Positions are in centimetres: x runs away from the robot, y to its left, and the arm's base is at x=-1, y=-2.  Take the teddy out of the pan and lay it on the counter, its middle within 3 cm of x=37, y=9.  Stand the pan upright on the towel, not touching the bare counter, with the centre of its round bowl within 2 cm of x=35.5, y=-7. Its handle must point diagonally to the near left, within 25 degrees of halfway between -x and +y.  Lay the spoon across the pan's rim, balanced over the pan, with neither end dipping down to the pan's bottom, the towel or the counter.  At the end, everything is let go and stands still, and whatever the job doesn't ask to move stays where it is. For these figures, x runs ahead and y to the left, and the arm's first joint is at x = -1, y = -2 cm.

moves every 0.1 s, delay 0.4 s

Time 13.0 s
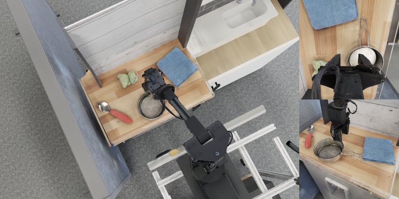C581 R507751297499600498549499413043

R510503500501498500500
R509504500
R508503500501499500500
R507503500501498500500
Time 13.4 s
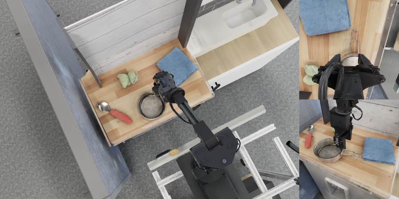C581 R514752295499600498554499416043

R507503500500498500500
R506502501
R505501501
R503500501
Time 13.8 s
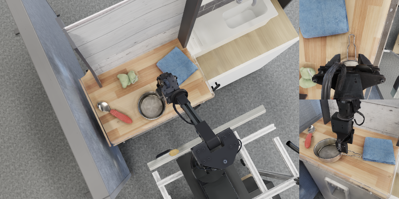C581 R517754295499600499557500418043

R502499501
R502499501
R502499501
R502499501
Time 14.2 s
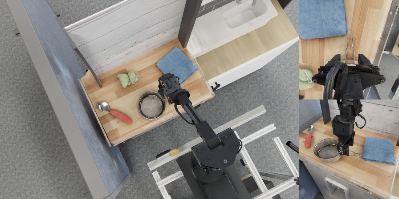C581 R518755295499600499559500419043

R502499501
hold
hold
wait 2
R500510498
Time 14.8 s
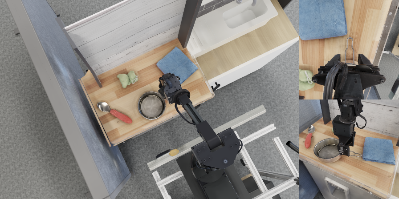C581 R518755295499600499558500419043

R500520497501501499500
R500521497
R500518497
R500511499499500499460
R500505498499500499460
R499502499499500500473
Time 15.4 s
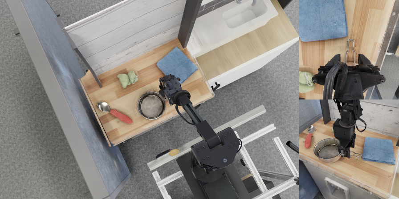C581 R519758295498600502558503418043

R500502500499500500478
R500502499500500500478
R499502499500500500478
R499495500
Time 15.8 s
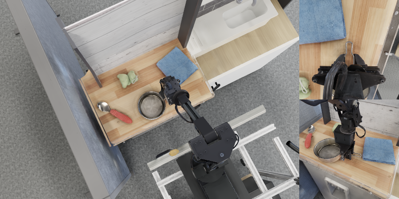C581 R519761295499600501557502418022

R500488500
R500477500
R500468500
R498467504
R498472503
R499483502
R500492502
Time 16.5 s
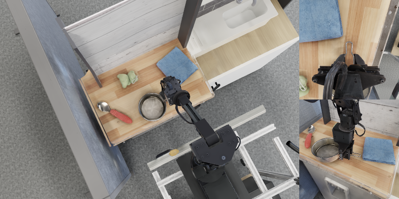C581 R520757293500600498558498418022

R500496501
R500497501
R500497501
R499496501
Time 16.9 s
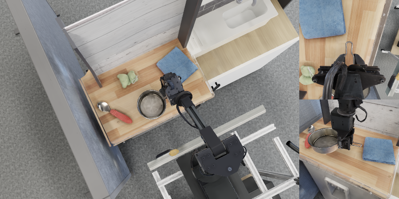C581 R519749294499600499558500418022

R500497500
hold
hold
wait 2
R499500502500508500490
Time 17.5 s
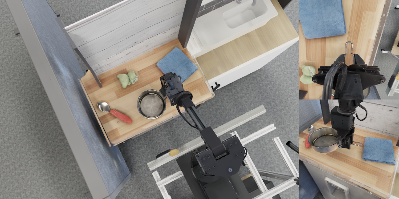C581 R519749294499600500558501418022

R499500504500516500490
R499500505500518500490
R499502504499518500490
R499502504499518500490
R499503503499519500490
R500503504499519500490
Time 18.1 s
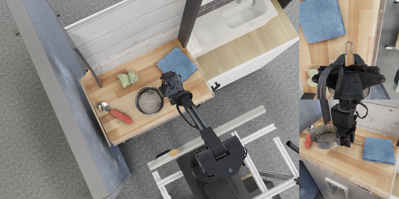C581 R519748295499600501545502410022

R500502504499519500490
R500502505499519501490
R499502504499518501490
R500503504499519500490
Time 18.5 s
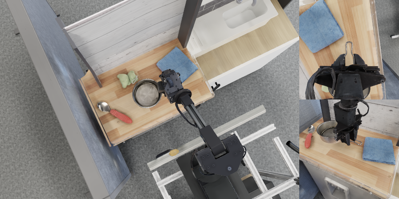C581 R518747297499600502519502402022

R499503504499519501490
R499503504499519501490
R499503504499520501490
R498503505500520501490
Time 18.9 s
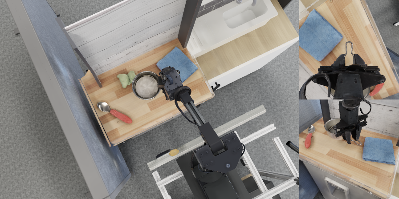C581 R518747299500600502491502400022

R499504505500519501490
R498504504499519501490
R499504504499519501490
R499504504499519501490
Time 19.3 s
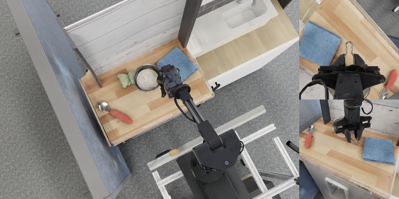C581 R518747301500600502463502407022

R499504504500520501490
R498505504500519501490
R498505504500519502490
R499505504500519502490
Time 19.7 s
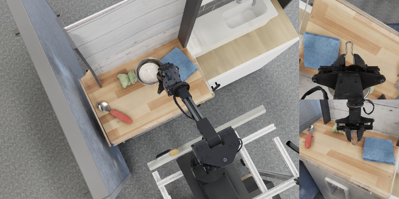C581 R517748302501600501439502421022

R499505504500519501490
R499505504500519501490
R499506504500519501490
R499507503500519501490
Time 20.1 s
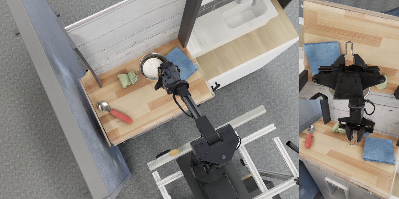C581 R517749303501600501419501441022

R499506503501519501490
R499506502500520501490
R500507501500519501490
R500508501500518501490
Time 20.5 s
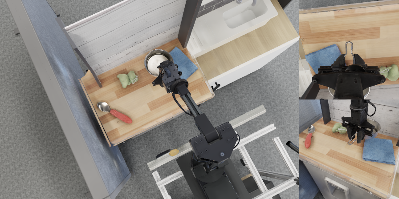C581 R517751304501600500406501466022

R500507500500519501490
R501507500500519501490
R500507500500519501490
R501511499499512500490
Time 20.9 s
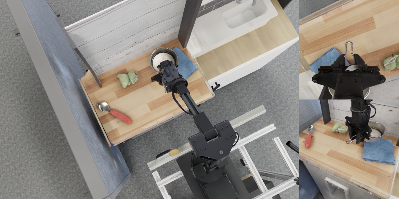C581 R517752305501600501400501494022

R501513499499504500490
R500513499
R501510499
R501509499
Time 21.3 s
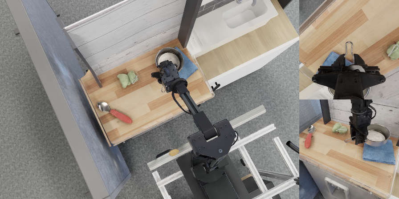C581 R516753306500600502402500520022

R500510499
R500511499
R501509499
R501506499499502500516
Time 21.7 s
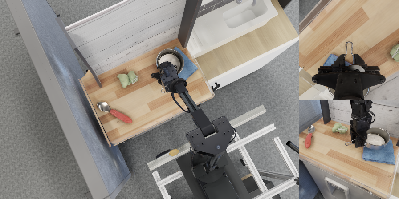C581 R517756306500600502402500522022

R500504499500501500516
R500504499500501501512
R500503498
R501504498
